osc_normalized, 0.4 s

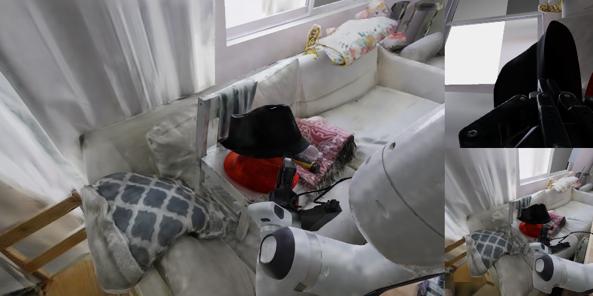R 443 150 403, 46 -87 19, 20 -11 -97, 1. Camera 262 567 847, 53 -51 -68, -73 -68 -6

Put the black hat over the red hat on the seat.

[-0.002, 0.002, -0.002, -0.002, -0.002, 0.004, 1.00]
